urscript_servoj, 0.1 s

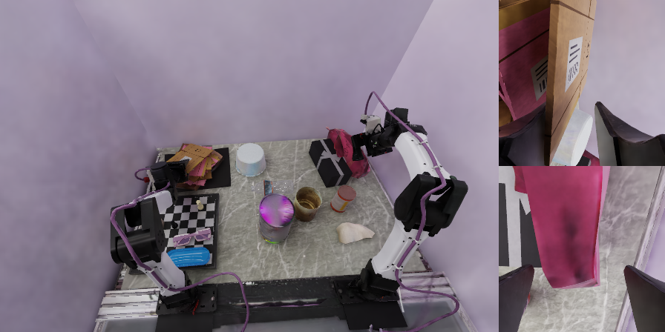R joints -16 113 106 -50 -12 -25, 467 -419 176, 58 6 -81, 20 -98 7, 87. L joints 13 103 53 25 9 -82, 500 348 132, 92 3 -39, 39 -4 92, 40. Camera -82 72 826, 63 -1 -78, -5 -100 -3
servoj([-0.2788, 1.9686, 1.8547, -0.8757, -0.2179, -0.4440]) # right
rq_move(5) # right
servoj([0.2187, 1.7954, 0.9305, 0.4440, 0.1590, -1.4379]) # left
rq_move(141) # left

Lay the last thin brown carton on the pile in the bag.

servoj([-0.2520, 2.0272, 1.8367, -0.7784, -0.2013, -0.4165]) # right
rq_move(3) # right
servoj([0.2243, 1.6879, 0.9094, 0.2031, 0.1521, -1.4715]) # left
rq_move(140) # left
